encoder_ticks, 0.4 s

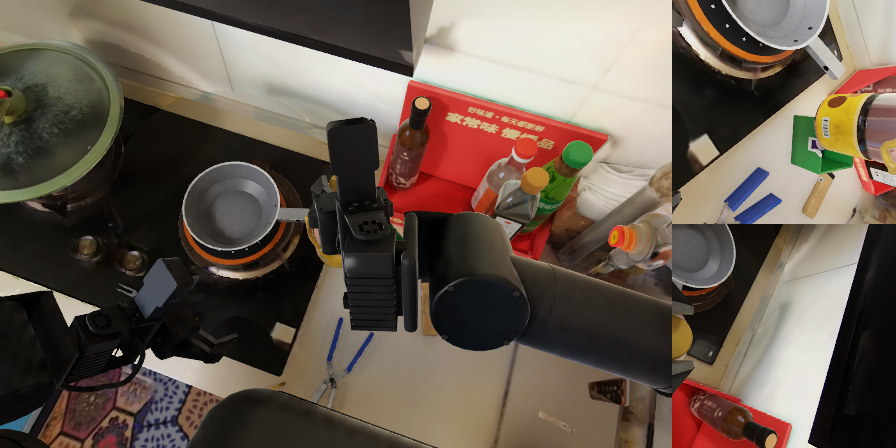R joints 111 -157 -96 -118 -109 21 -73, 418 111 321, 67 37 -64, 48 -88 -1, 35. L joints 63 59 15 -139 42 27 2, 247 247 131, 55 -41 -72, -56 -83 5, 107. Camera 148 22 886, 36 13 -93, 34 -94 0
3314,263,958,703,812,2288,1212,35,2768,2716,2218,464,2524,2350,2070,107

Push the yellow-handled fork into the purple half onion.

3288,291,962,747,788,2215,1169,0,2546,3088,2145,535,2865,2534,2045,106
